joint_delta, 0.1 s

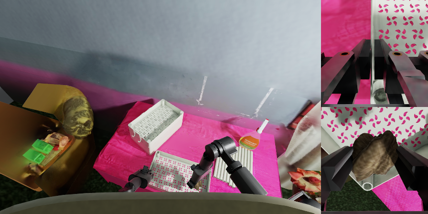R joints -77 90 66 -78 5 90 -13, 401 -192 101, 0 1 -100, 59 -81 0, 51. L joints -87 -103 146 -53 46 42 -64, 479 72 41, 54 -19 -82, -33 -94 0, 4. Torso joints 402. Base. Camera 118 1 977, 70 0 -72, 0 -100 0

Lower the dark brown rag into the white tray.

R499501502525498474496495 L500500500500500500500496
